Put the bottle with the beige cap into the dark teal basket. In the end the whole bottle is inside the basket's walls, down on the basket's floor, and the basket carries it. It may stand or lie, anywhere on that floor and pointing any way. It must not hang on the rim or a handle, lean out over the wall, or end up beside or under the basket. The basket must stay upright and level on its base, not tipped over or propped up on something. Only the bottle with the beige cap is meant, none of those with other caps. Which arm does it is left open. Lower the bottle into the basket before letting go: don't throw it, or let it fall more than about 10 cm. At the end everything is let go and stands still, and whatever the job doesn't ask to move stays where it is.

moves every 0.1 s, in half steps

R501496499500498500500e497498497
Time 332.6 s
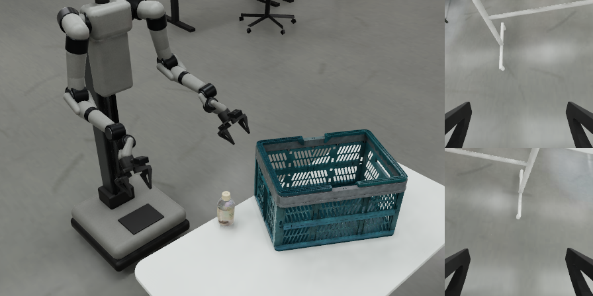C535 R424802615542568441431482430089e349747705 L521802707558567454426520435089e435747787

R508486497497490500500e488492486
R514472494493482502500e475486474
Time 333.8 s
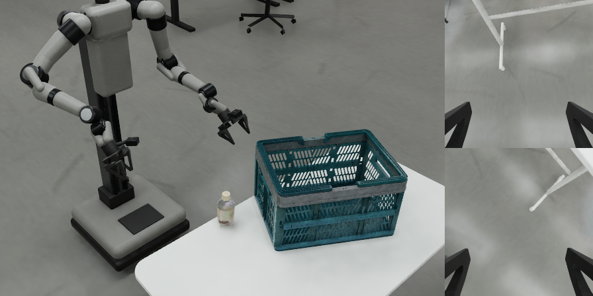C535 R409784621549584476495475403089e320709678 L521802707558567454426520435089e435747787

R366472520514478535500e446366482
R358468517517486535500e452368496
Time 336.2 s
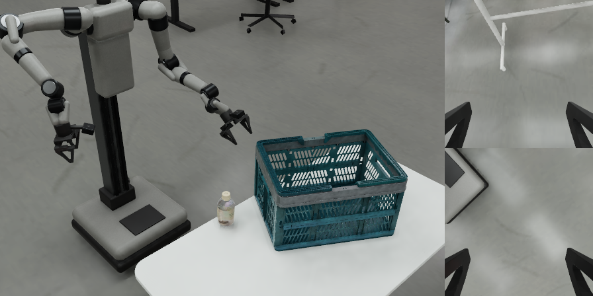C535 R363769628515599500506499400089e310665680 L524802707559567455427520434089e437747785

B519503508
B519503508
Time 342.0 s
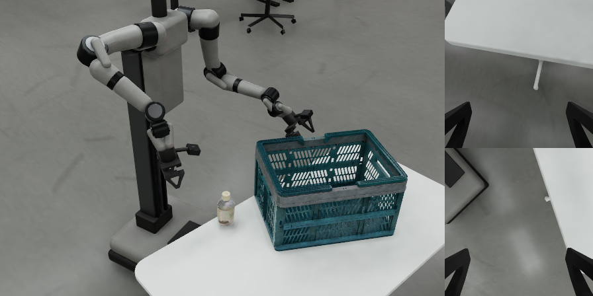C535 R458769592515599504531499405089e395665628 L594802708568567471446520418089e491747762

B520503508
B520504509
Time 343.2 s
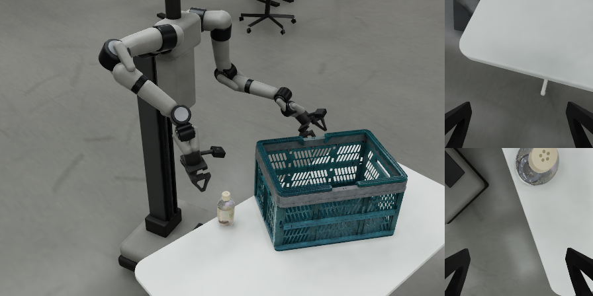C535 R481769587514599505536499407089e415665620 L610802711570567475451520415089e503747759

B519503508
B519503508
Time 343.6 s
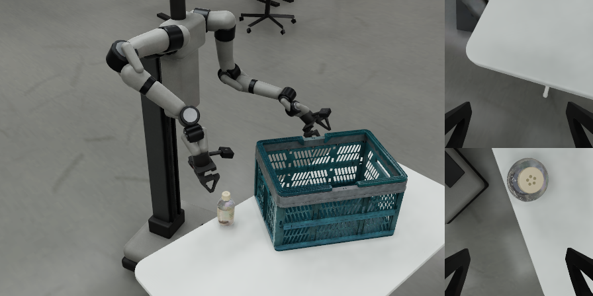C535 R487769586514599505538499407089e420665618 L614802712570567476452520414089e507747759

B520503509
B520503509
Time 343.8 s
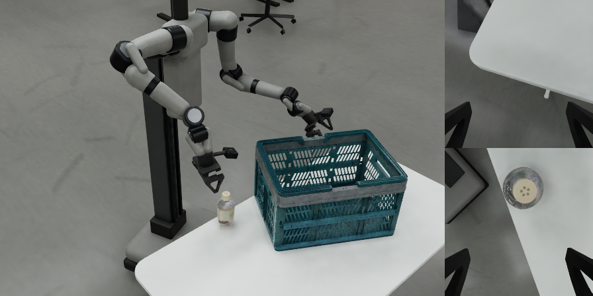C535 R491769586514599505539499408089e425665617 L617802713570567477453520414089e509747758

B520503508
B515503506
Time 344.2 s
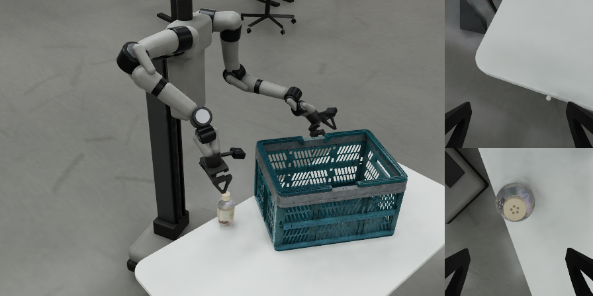C535 R497769585514599505540499408089e429665615 L621802714571567478454520413089e512747758

hold
hold
hold
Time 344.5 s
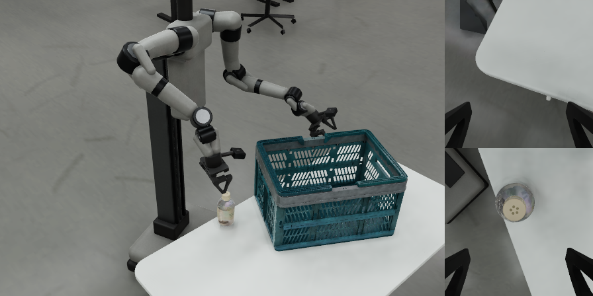C535 R497769585514599505540499408089e430665615 L621802714571567478454520413089e513747758

R513524509498498501475
R523544515497498504475
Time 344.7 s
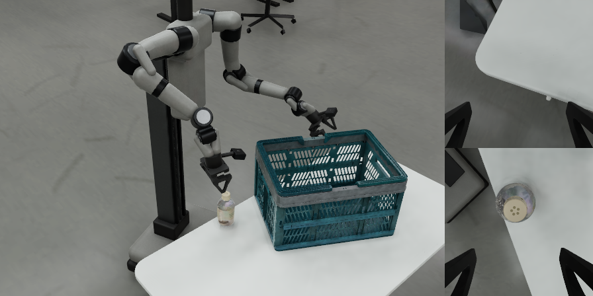C535 R497770585513599505540499408078e430666615 L621802714571567478454520413089e513747758

R528554522499498503488
R520532513
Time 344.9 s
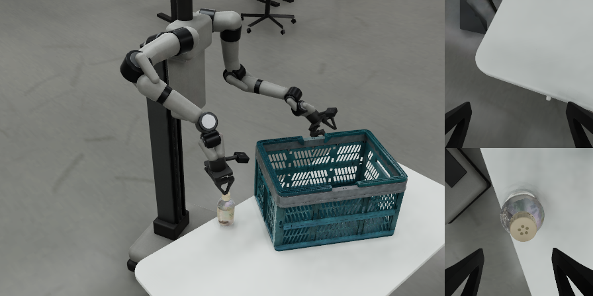C535 R500776589512599506541501409064e432672613 L621802714571567478454520413089e513747758

R513522498
R511524495
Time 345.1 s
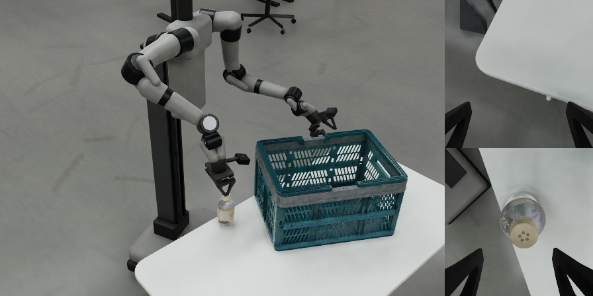C535 R500778589512599506541500409064e433674613 L621802714571567478454520413089e513747758

R513526498496500502500
R507526505
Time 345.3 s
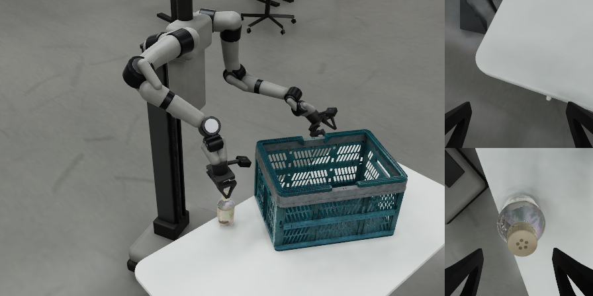C535 R501781589511599505542500409064e433676612 L621802714571567478454520413089e513747758

R510518502
R508514498
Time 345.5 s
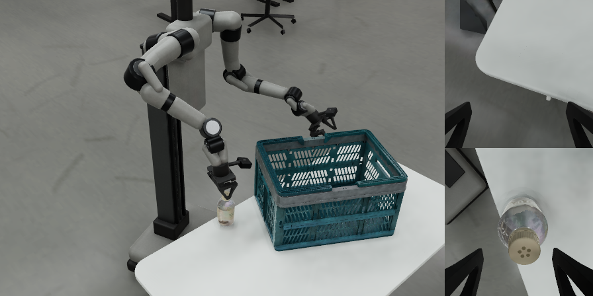C535 R502782590511599505542500409064e434678612 L621802714571567478454520413089e513747758

R508514498
R506516499
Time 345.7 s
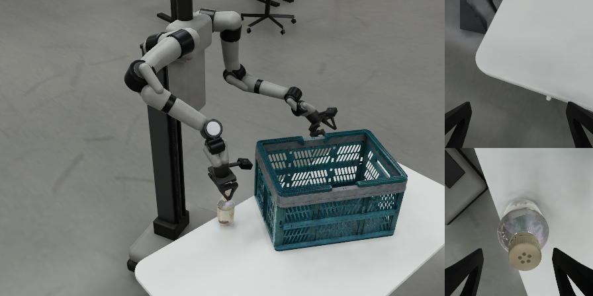C535 R502783590511599506542501409064e434679612 L621802714571567478454520413089e513747758

R505516497
R505510496
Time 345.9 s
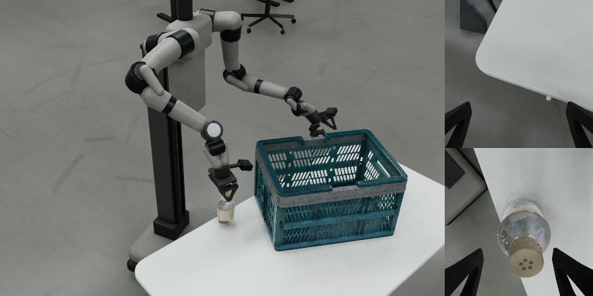C535 R502785591511599506542501409064e435680612 L621802714571567478454520413089e513747758

R505504496
R504500494
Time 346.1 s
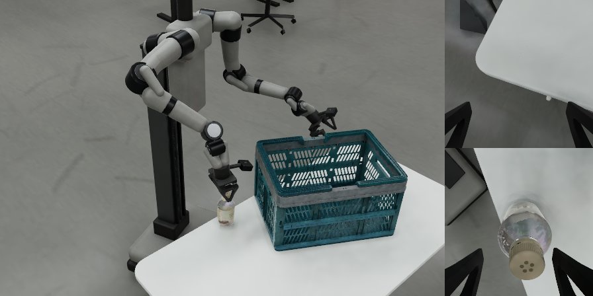C535 R503785591511599506542501409064e435681612 L621802714571567478454520413089e513747758

R503500492
R502500495
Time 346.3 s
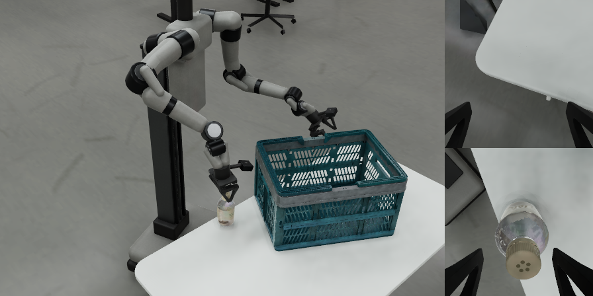C535 R503785590511599505541500409064e435681612 L621802714571567478454520413089e513747758

hold
hold
hold
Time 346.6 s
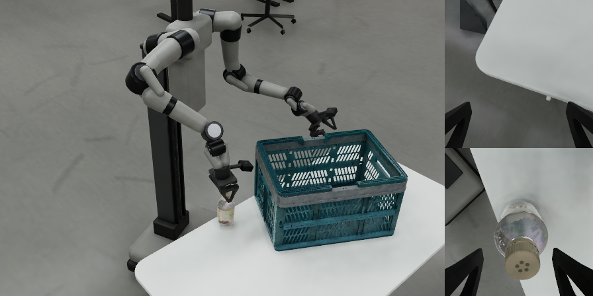C535 R503785590511599505541500409064e435681612 L621802714571567478454520413089e513747758

R500500500500500500460
R500500500500500500460
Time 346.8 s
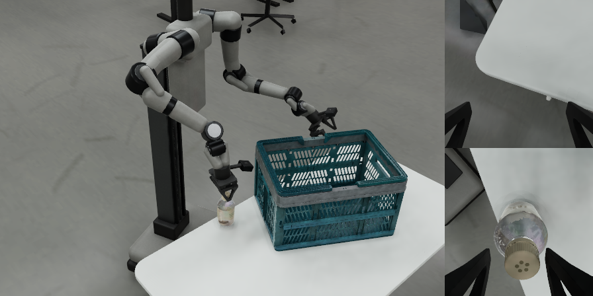C535 R503785590511599505541500409041e435681612 L621802714571567478454520413089e513747758

R500500500500500500460
R500500500500500500470
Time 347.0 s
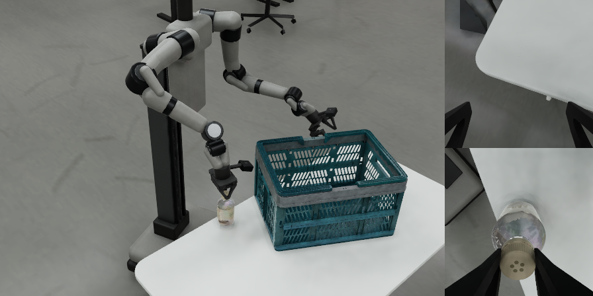C535 R503785590511599505541500409030e435681612 L621802714571567478454520413089e513747758

R500500500500500500471
R500500500500500500471
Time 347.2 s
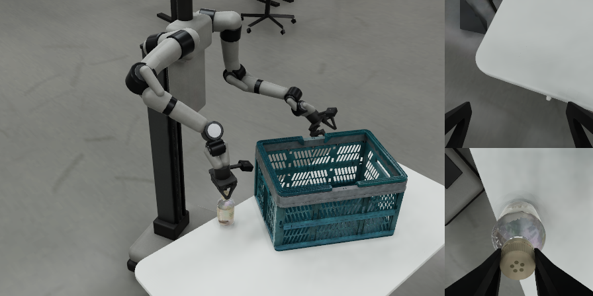C535 R503785590511599505541500409030e435681612 L621802714571567478454520413089e513747758

R500500500500500500471
R500474500
R500450500
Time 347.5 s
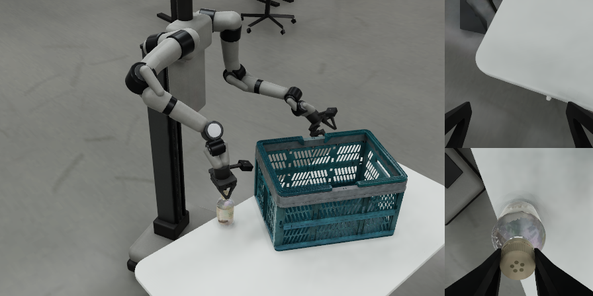C535 R503784590511599505541500409030e435680612 L621802714571567478454520413089e513747758

R496418502
R501392493
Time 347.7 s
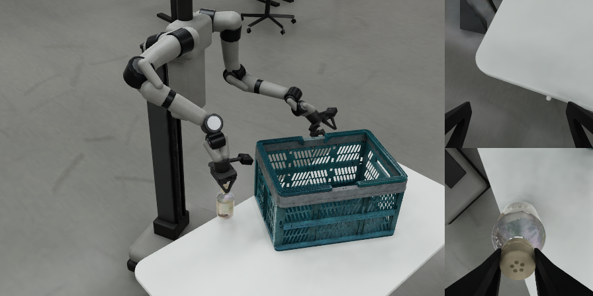C535 R503776591511599505541500409030e433674613 L621802714571567478454520413089e513747758

R499384494
R497388495
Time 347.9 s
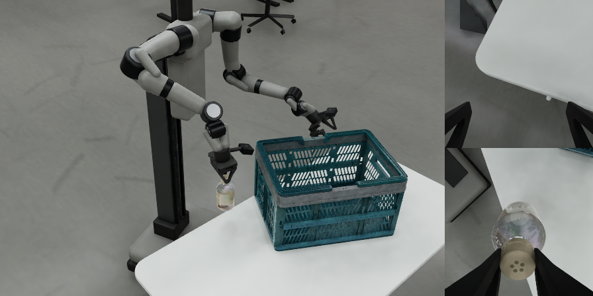C535 R503765590510599505541500409030e431667614 L621802714571567478454520413089e513747758

R498388496500504500490
R501384493498506501490
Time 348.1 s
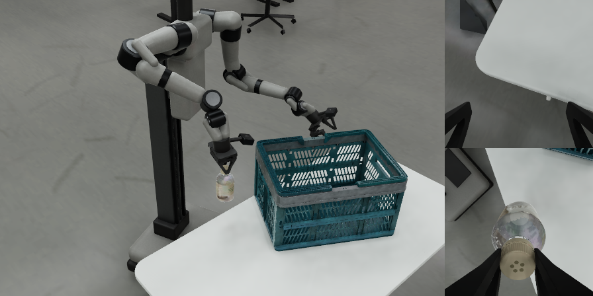C535 R502755590510599505540501408030e429661616 L621802714571567478454520413089e513747758

R502384495498506501490
R505386497500506500490
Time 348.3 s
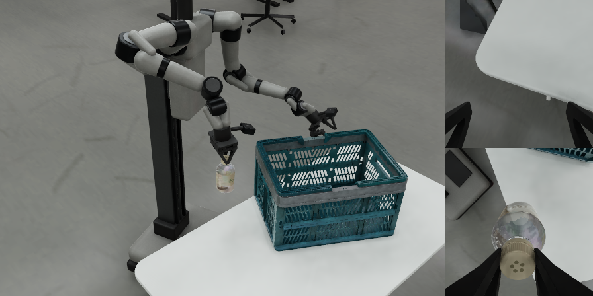C535 R503744590510599504538500407030e428656618 L621802714571567478454520413089e513747758

R504388498500508500490
R503388496500506500490
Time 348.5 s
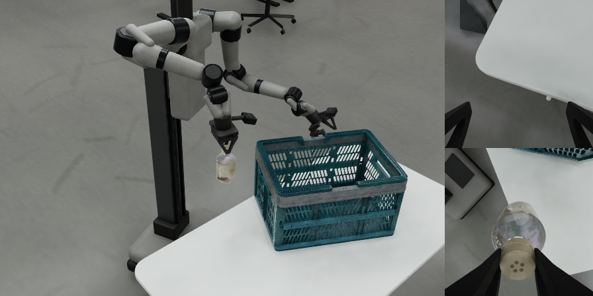C535 R503733589509599505535501406030e426653620 L621802714571567478454520413089e513747758

R504386498500504500490
R505388497498504501490
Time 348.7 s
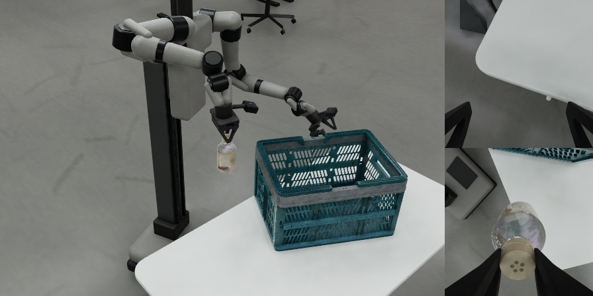C535 R504722589509599505533502406030e425650621 L621802714571567478454520413089e513747758

R503432496
R500476500
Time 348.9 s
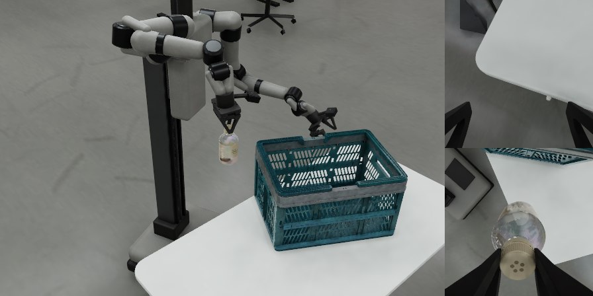C535 R505715588511599503533499406030e425649622 L621802714571567478454520413089e513747758

R495500504
R495502504
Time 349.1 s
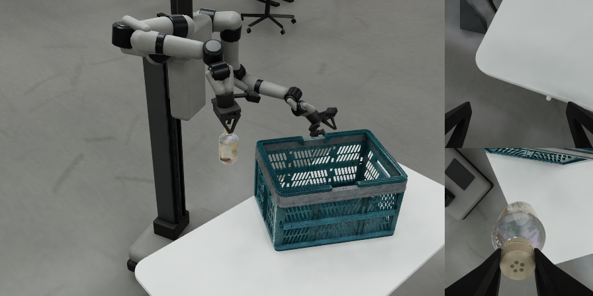C535 R505716588510599503533499406030e425649622 L621802714571567478454520413089e513747758

R495500504
R495500503
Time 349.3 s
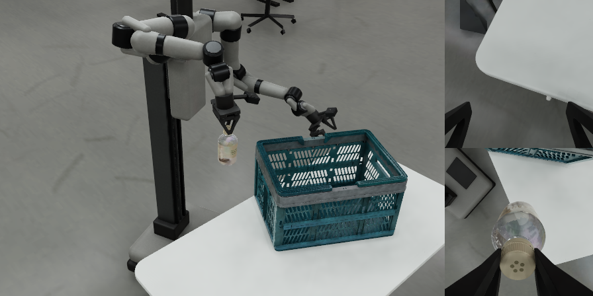C535 R504717589509600504533500406030e425649622 L621802714571567478454520413089e513747758

hold
hold
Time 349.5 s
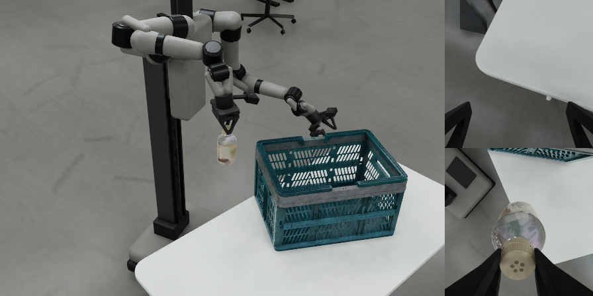C535 R504717589509600503533500405030e425648622 L621802714571567478454520413089e513747758

hold
hold
R530494508
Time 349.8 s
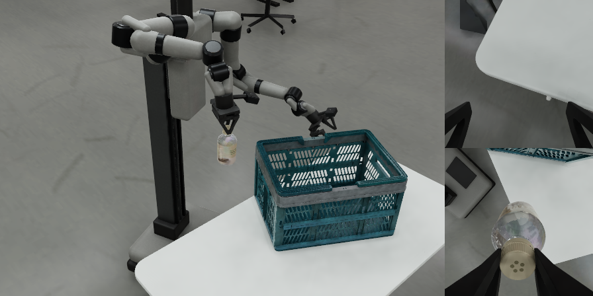C535 R504716589508600503532501405030e425649622 L621802714571567478454520413089e513747758

R558490514
R582492522500496496490
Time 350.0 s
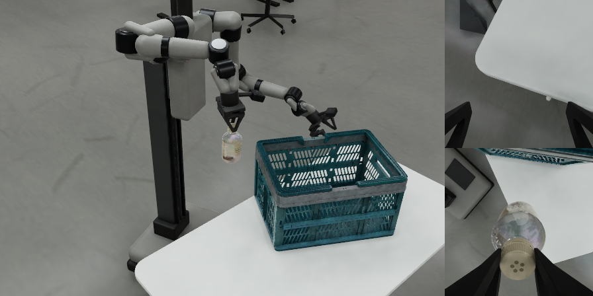C535 R510714589509600502532499405030e429654618 L621802714571567478454520413089e513747758

R580502528505496496490
R579500526503496496490
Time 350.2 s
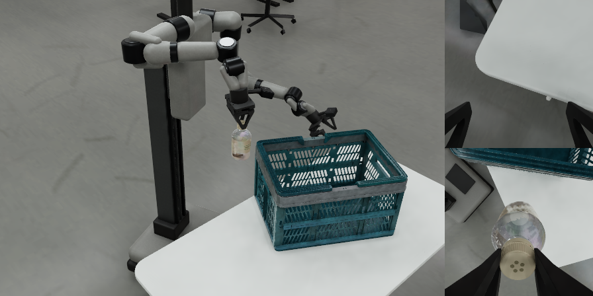C535 R517714592510600503533499406030e434660615 L621802714571567478454520413089e513747758

R553500518
R553500517503498496490
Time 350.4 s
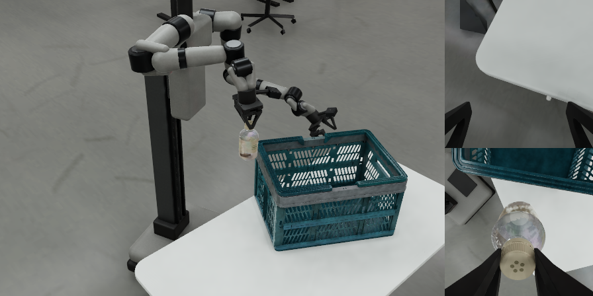C535 R522715594510599504534500406030e439664613 L621802714571567478454520413089e513747758

R562494514500500496490e555506498
R583490520499496494490e568500503
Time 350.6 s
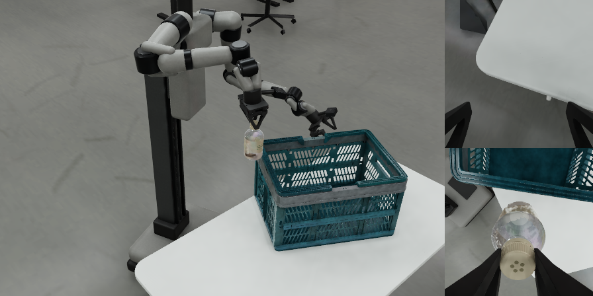C535 R528716595509599505534501406030e444665613 L621802714571567478454520413089e513747758

R558486519499496494490
R561482511497498493490
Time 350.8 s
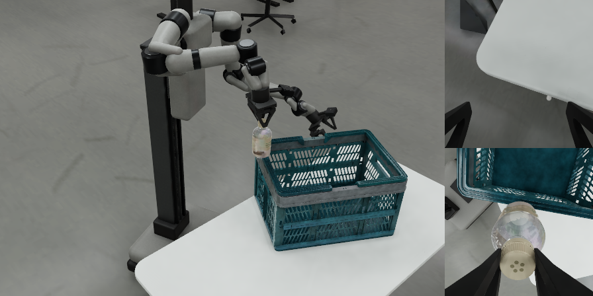C535 R534714596511599505535500406030e449665613 L621802714571567478454520413089e513747758

R565492511497500495490
R580500524500496496490
